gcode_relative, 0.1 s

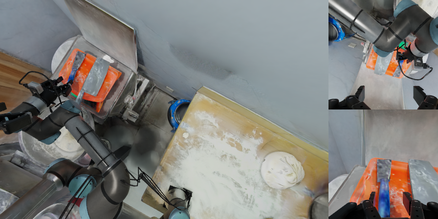R 490 544 248, 79 0 -62, 2 -100 3, 54. L 355 401 581, 48 9 -87, -20 98 -1, 88. Camera 460 -9 1023, 8 1 -100, 34 -94 1

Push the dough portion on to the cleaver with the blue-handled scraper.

T1 G91 G1 X0.1 Y-0.3 Z0.0 A0.0 B0.0 C0.0 S54.4
